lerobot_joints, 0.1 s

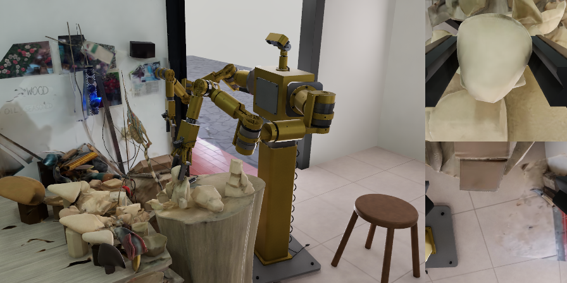R joints -47 40 86 -100 58 134 28, 437 -459 86, 3 1 -100, 2 -100 -1, 91. L joints -3 70 -17 -71 -68 105 -74, 597 309 182, 31 8 -95, 23 -97 -1, 54. Camera 939 1677 841, -32 -88 -34, -94 34 0
{"right_j1.pos": -47.3, "right_j2.pos": 40.4, "right_j3.pos": 85.8, "right_j4.pos": -100.2, "right_j5.pos": 57.5, "right_j6.pos": 134.3, "right_j7.pos": 28.0, "right_grip.pos": 100, "left_j1.pos": -3.1, "left_j2.pos": 70.2, "left_j3.pos": -17.0, "left_j4.pos": -70.9, "left_j5.pos": -67.6, "left_j6.pos": 105.2, "left_j7.pos": -73.7, "left_grip.pos": 59}

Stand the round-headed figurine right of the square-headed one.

{"right_j1.pos": -47.3, "right_j2.pos": 40.4, "right_j3.pos": 85.8, "right_j4.pos": -100.2, "right_j5.pos": 57.5, "right_j6.pos": 134.3, "right_j7.pos": 28.0, "right_grip.pos": 100, "left_j1.pos": -6.9, "left_j2.pos": 77.3, "left_j3.pos": -16.4, "left_j4.pos": -66.7, "left_j5.pos": -69.1, "left_j6.pos": 107.6, "left_j7.pos": -77.3, "left_grip.pos": 14}
